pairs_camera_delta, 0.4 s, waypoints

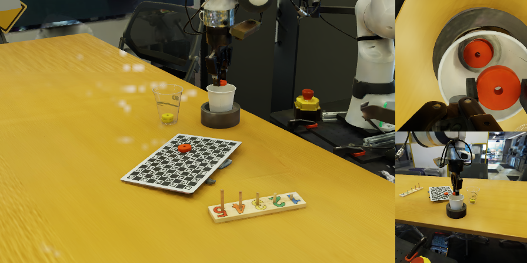R 67 -155 1548, 3 91 41, -45 38 -81, 37. Camera 614, 0 -92 -40

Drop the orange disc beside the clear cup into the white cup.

position x=+7 y=+3 z=+9 rotation rx=-0.6 ry=-0.3 rz=+1.5 grip=-37
